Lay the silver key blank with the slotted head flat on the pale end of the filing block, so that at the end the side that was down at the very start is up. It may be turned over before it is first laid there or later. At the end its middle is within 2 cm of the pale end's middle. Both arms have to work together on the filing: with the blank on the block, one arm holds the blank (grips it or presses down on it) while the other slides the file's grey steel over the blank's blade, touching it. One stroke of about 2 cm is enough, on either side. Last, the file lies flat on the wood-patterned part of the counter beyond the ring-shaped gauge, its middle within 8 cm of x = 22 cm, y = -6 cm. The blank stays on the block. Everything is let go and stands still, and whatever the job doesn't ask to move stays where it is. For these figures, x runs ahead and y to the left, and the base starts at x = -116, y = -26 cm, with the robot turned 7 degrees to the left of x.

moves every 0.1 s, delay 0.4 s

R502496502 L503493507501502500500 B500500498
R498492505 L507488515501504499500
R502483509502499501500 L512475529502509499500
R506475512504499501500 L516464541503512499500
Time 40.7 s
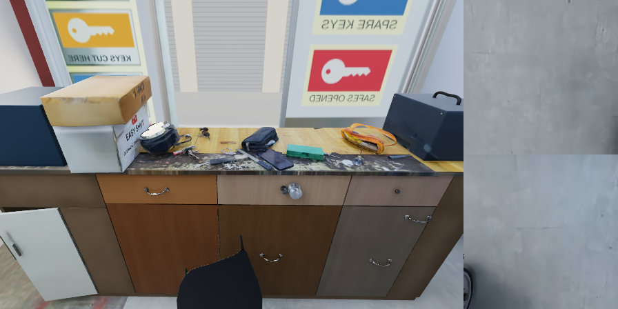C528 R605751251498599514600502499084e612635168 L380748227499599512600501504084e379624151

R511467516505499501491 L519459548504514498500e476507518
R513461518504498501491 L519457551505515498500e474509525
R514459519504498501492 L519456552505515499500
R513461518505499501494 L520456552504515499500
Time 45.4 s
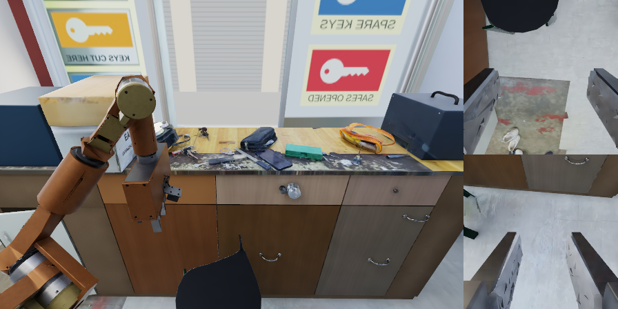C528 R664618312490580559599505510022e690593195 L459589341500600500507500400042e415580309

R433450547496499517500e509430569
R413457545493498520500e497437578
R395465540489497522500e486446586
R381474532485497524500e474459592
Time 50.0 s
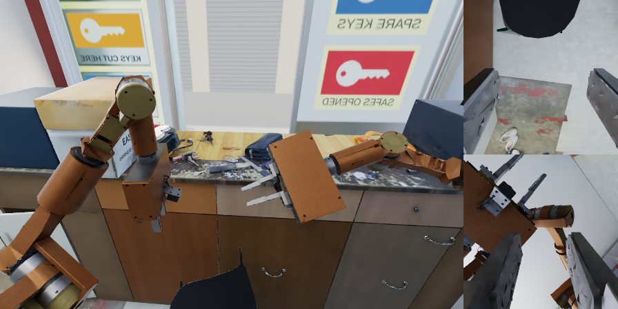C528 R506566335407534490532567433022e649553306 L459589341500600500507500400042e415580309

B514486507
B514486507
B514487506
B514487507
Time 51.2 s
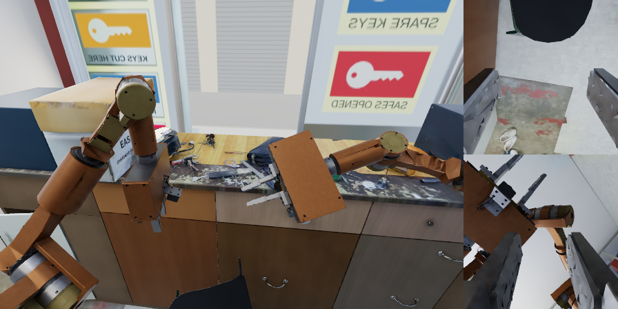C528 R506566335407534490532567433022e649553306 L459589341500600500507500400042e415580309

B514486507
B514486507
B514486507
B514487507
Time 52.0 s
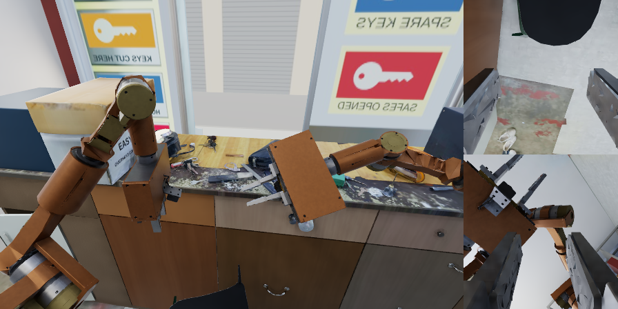C528 R506566335407534490532567433022e649553306 L459589341500600500507500400042e415580309

B514486507
B514486506
B514486507
B514486507
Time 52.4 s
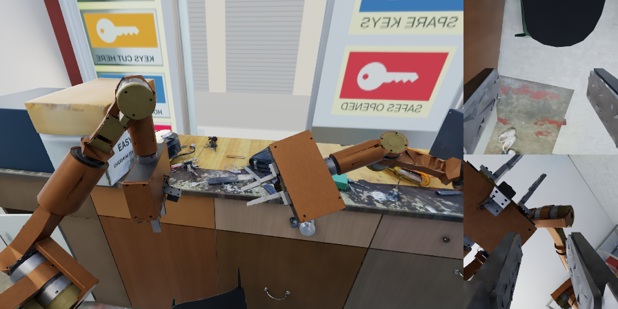C528 R506566335407534490532567433022e649553306 L459589341500600500507500400042e415580309

B514486507
B514486507
B514486507
B514486507
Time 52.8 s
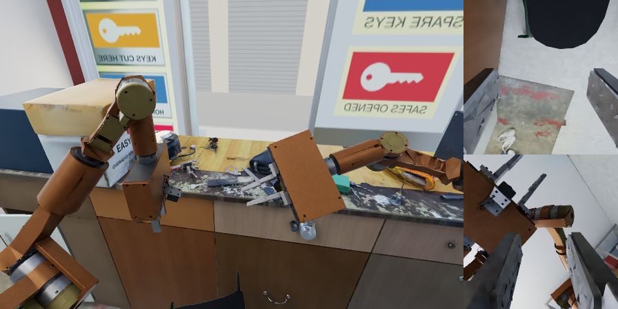C528 R506566335407534490532567433022e649553306 L459589341500600500507500400042e415580309

B514486507
B514486507
B514487507
B514487507
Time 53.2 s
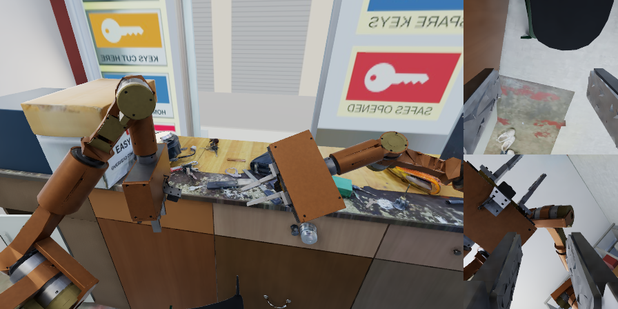C528 R506566335407534490532567433022e649553306 L459589341500600500507500400042e415580309

B514487507
B514486507
B514486507
B514486507
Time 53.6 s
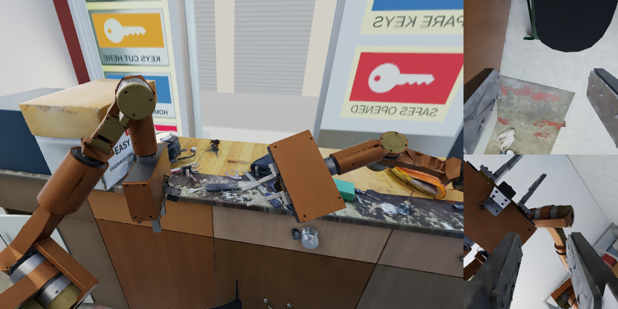C528 R506566335407534490532567433022e649553306 L459589341500600500507500400042e415580309

B514486507
B514486507
B513486507
B513486507
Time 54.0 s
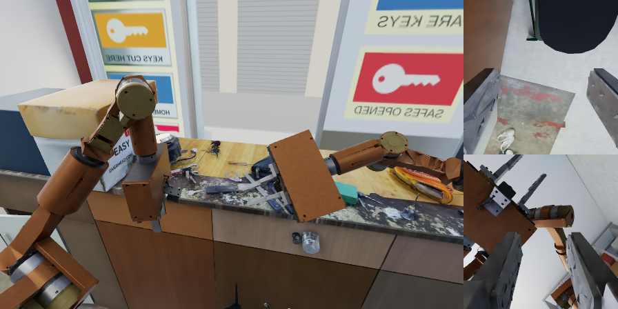C528 R506566335407534490532567433022e649553306 L459589341500600500507500400042e415580309

B513486507
B514486507
B514486507
B514486506
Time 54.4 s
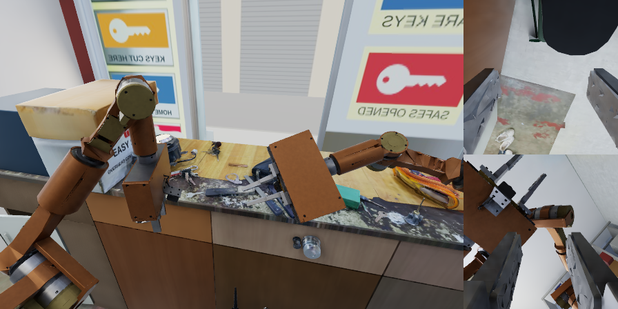C528 R506566335407534490532567433022e649553306 L459589341500600500507500400042e415580309

B514486507
B514486507
B514486507
B514486507
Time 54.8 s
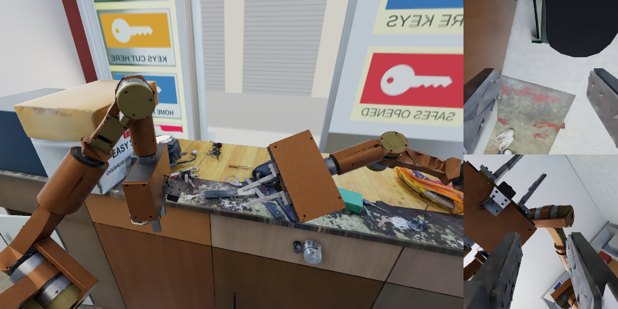C528 R506566335407534490532567433022e649553306 L459589341500600500507500400042e415580309

B514486507
B514486507
B514487507
B514487507
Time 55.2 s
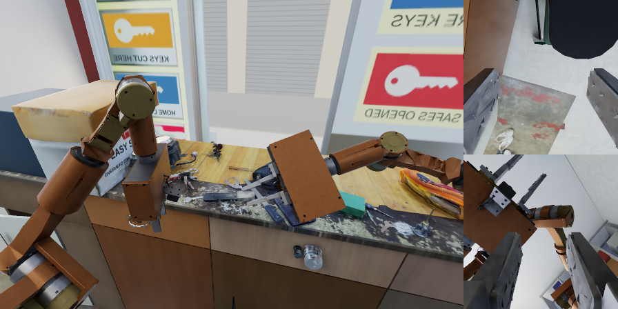C528 R506566335407535490532567433022e649553306 L459589341500600500507500400042e415580309

B513486507
B513486507
B513486507
B514486507
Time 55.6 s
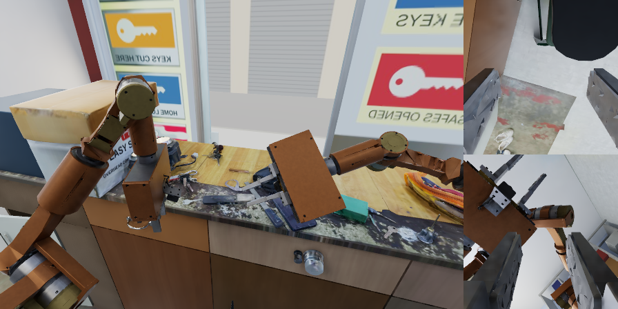C528 R506566335407534490532567433022e649553306 L459589341500600500507500400042e415580309

B514486507
B514486507
B514486507
B514486507
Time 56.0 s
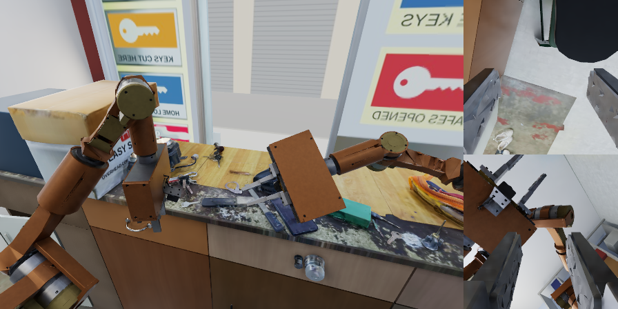C528 R506566335407535490532567433022e649553306 L459589341500600500507500400042e415580309

B514486507
B514486507
B514486507
B514486507
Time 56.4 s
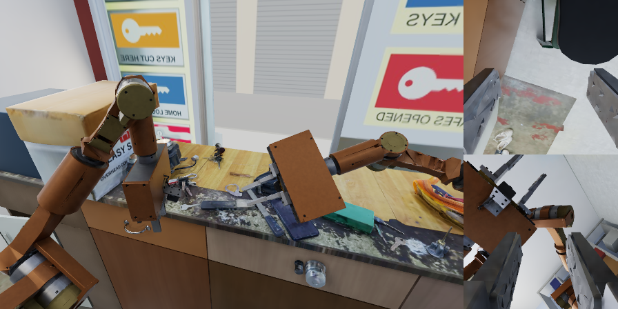C528 R506566335407535490532567433022e649553306 L459589341500600500507500400042e415580309

B514486507
B513486507
B513486506
B513486506
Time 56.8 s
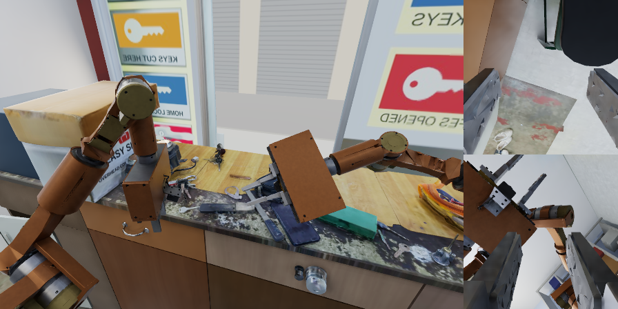C528 R506566335407534490532567433022e649553306 L459589341500600500507500400042e415580309

B514486507
B514486507
B514486507
B514486507
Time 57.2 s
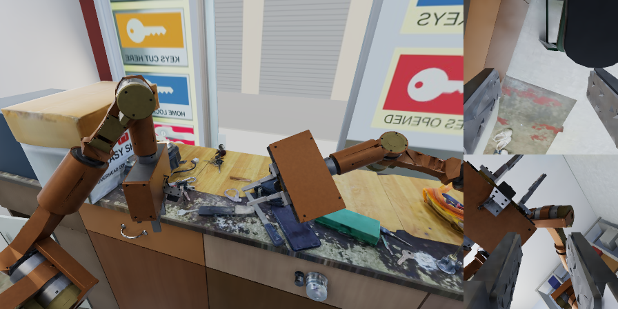C528 R506566335407534490532567433022e649553306 L459589341500600500507500400042e415580309

B514486507
B514486507
B514486507
B513487507
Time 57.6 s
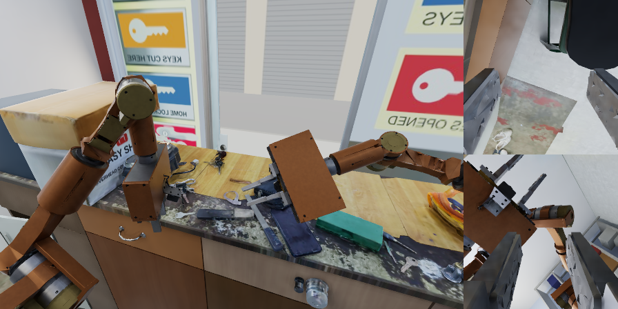C528 R506566335407535490532567433022e649553306 L459589341500600500507500400042e415580309

B513487507
B513487507
B514486507
B514486507
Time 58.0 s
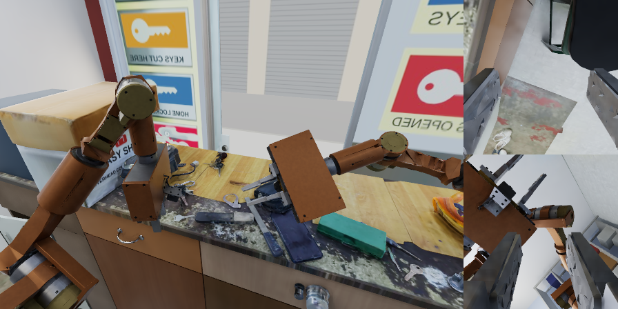C528 R506566335407535490532567433022e649553306 L459589341500600500507500400042e415580309

B514486507
B514486507
B514486507
B514486507
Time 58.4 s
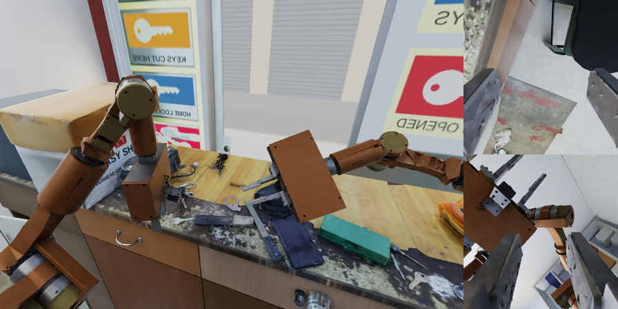C528 R506566335407535490532567433022e649553306 L459589341500600500507500400042e415580309

B514486507
B513486507
B513486507
B513486507
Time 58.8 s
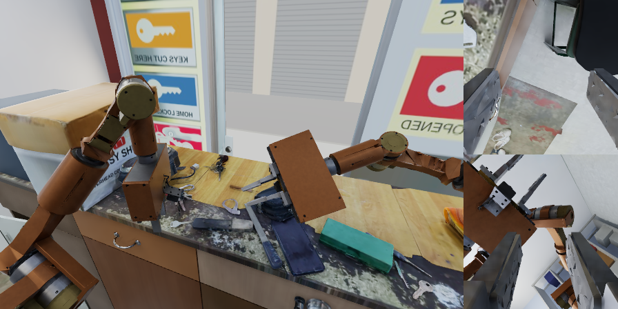C528 R506566335407534490532567433022e649553306 L459589341500600500507500400042e415580309

B514486507
B514486507
B514486507
B514486507
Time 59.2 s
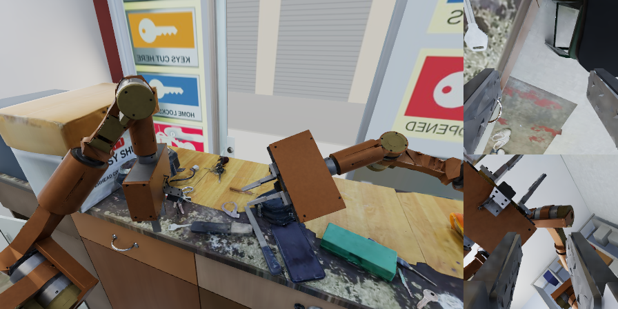C528 R506566335407535490532567433022e649553306 L459589341500600500507500400042e415580309

B513486507
B513486506
B513486507
B514486507
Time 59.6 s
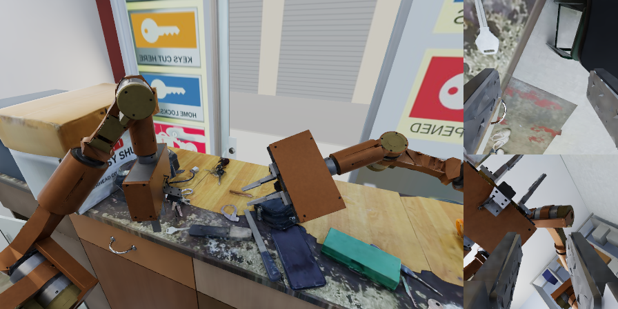C528 R506566335407535490532567433022e649553306 L459589341500600500507500400042e415580309

B514486507
B514486507
B514486507
B514486507
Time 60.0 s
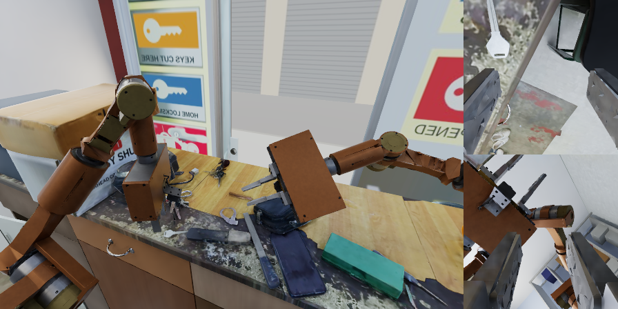C528 R506566335407535490532567433022e649553306 L459589341500600500507500400042e415580309

B513486507
B513486507
B513486507
B514486507
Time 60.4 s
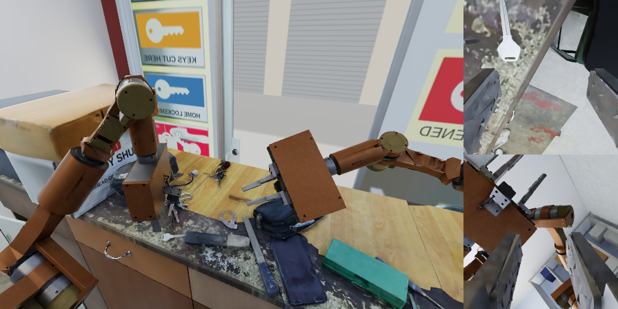C528 R506566335407535490532567433022e649553306 L459589341500600500507500400042e415580309

B514486507
B514486507
B514486507
B513486507
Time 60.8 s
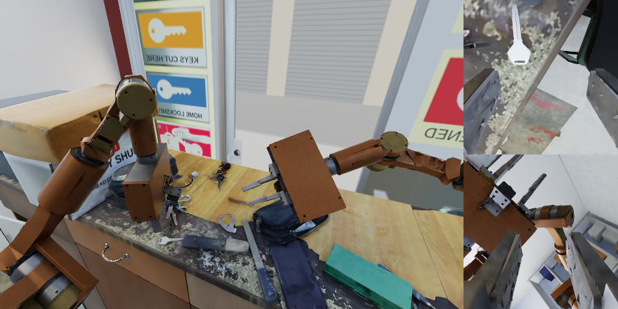C528 R506566335407535490532567433022e649553306 L459589341500600500507500400042e415580309

B513486507
B513486506
B510489504
B507493503
